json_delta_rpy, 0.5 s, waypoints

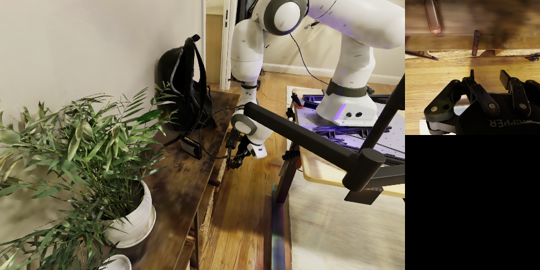R 372 101 -104, 35 -7 -93, -8 -100 5, 54. Camera 340 848 656, 20 -76 -62, -97 -26 0

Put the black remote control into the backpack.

{"arm": {"position": {"x": -7.6, "y": -5.3, "z": -110.1}, "rotation": {"roll": 1.0, "pitch": 1.8, "yaw": 1.8}}}
